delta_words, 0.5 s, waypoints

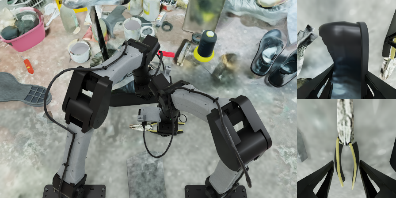R 67 859 355, -9 100 -1, 2 1 100, 62. L 3 837 490, 16 99 -2, 8 -4 -100, 52. Camera 881, 1 88 48, 100 -1 0

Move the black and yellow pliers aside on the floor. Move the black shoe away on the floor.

R right 51 up 33 near 10 cw 19 close 40 L left 70 up 43 near 30 tipaway 1 close 41
